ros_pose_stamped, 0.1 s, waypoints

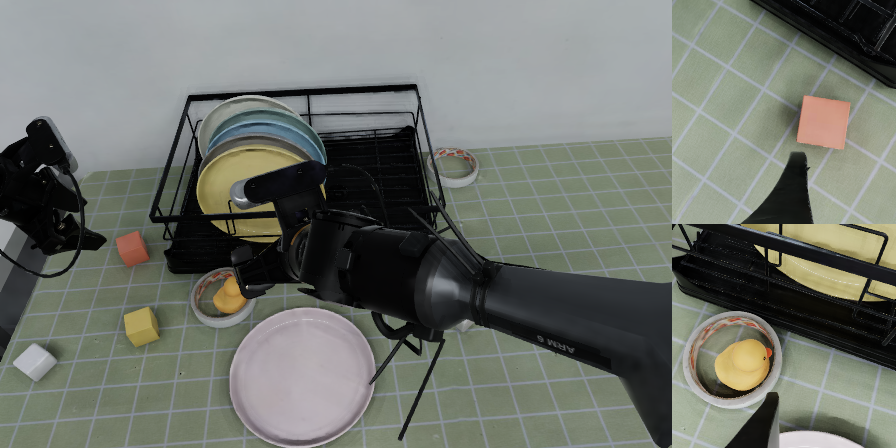R 378 88 147, 61 29 -74, 40 -92 -4, 100. L 451 378 129, 34 -34 -88, -82 -57 -9, 69. Camera 25 23 599, 66 3 -75, 0 -100 -4
right_pose: {position: {x: 0.3776, y: 0.0885, z: 0.1475}, orientation: {x: -0.915, y: -0.181, z: -0.349, w: 0.092}}
right_gripper: {position: 0.0998}
left_pose: {position: {x: 0.4509, y: 0.3781, z: 0.1289}, orientation: {x: 0.853, y: -0.459, z: 0.236, w: 0.073}}
left_gripper: {position: 0.0689}

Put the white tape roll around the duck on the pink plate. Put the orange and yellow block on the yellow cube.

right_pose: {position: {x: 0.3610, y: 0.1666, z: 0.0922}, orientation: {x: -0.915, y: -0.191, z: -0.345, w: 0.083}}
left_pose: {position: {x: 0.4843, y: 0.3785, z: 0.0656}, orientation: {x: 0.831, y: -0.497, z: 0.227, w: 0.101}}
left_gripper: {position: 0.0637}
